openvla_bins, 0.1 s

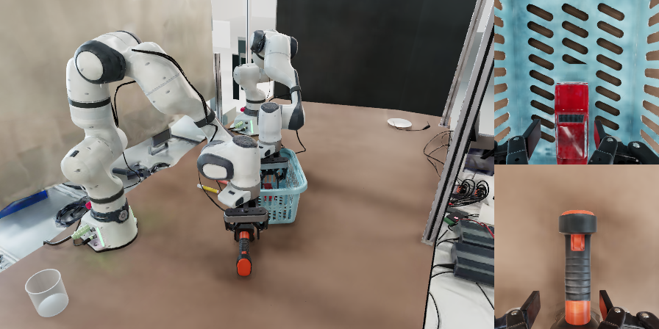R -1 236 1129, 1 86 51, -100 2 -1, 70. L 93 92 1439, 2 87 48, -100 6 -6, 63. Camera 857, 0 -86 -50

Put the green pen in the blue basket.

128 113 119 128 115 120 203 128 111 118 129 127 128 181
